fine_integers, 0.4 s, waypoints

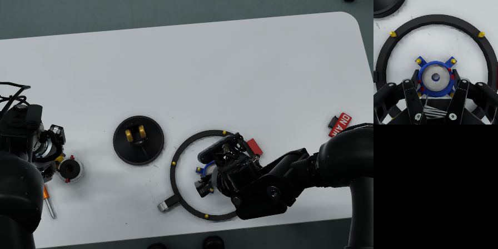R 330 -78 23, 30 15 -94, 42 -91 -1, 62. L 397 299 55, -2 1 -100, 92 -39 -2, 37. Camera 159 14 1044, 28 -4 -96, -13 -99 0
32952,-7762,2331,-29422,-6474,-5047,6205,39716,29920,5532,-25996,-17250,133,3672

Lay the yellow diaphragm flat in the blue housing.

32705,-8865,4997,-29410,-6514,-5047,7217,40134,30915,4153,-25707,-18132,-733,3598
